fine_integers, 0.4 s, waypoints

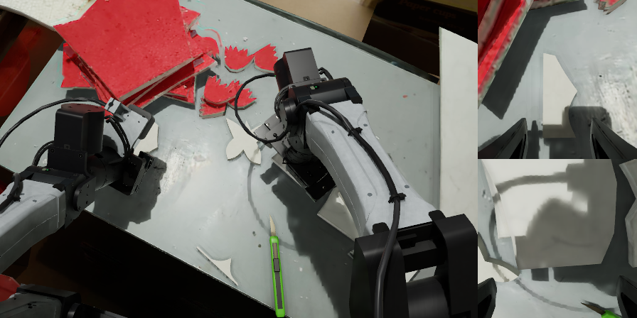R 347 -37 62, 6 4 -100, -56 -83 -6, 98. L 297 233 35, 57 -10 -81, -21 -98 -3, 53. Camera 63 -24 800, 34 10 -94, 28 -96 0
34660,-3724,6218,-29539,9006,-731,9754,29712,23286,3541,29340,-3275,9489,5347

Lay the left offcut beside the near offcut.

34722,-3593,4411,-29855,9039,-201,9817,30056,23721,1817,29681,-3041,8446,5426
